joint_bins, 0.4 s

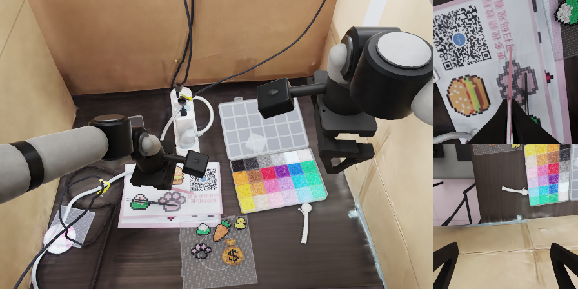R joints -77 61 -60 -127 -1 57 -90, 389 -149 327, -4 0 -100, 100 -1 -4, 89. L joints -64 30 -84 -71 12 13 -52, 471 116 48, -4 -21 -98, -98 20 0, 4. Camera 39 11 827, 57 0 -82, 0 -100 0

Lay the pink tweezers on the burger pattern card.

128 128 128 128 128 128 128 253 140 124 140 156 122 117 125 0
